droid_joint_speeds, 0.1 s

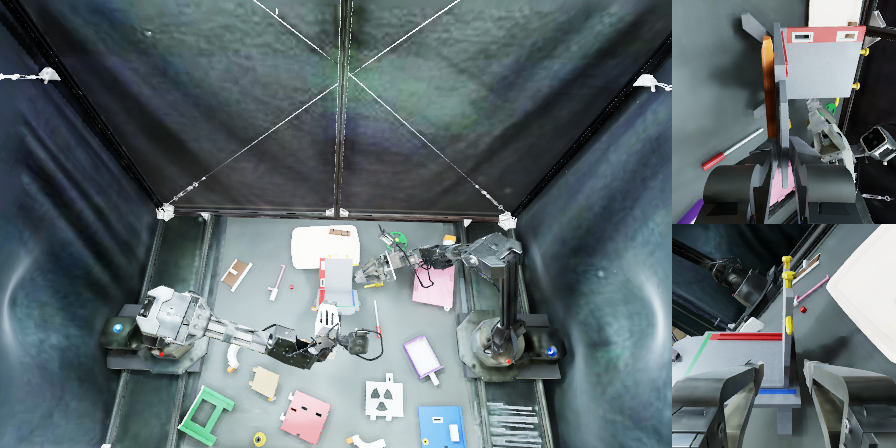R joints -53 28 38 -74 -70 75, 189 -71 76, -25 94 -23, 64 -2 -77, 33. L joints -11 17 6 50 62 -27, 58 -7 153, 62 -33 -71, 75 -1 66, 5. Camera -212 12 1254, 44 -1 -90, 2 -100 2

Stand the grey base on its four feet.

[0.13, 0.07, -0.09, 0.13, 0.06, 0.00, 0.51, 0.00, 0.00, 0.00, 0.00, 0.00, 0.00, 1.00]
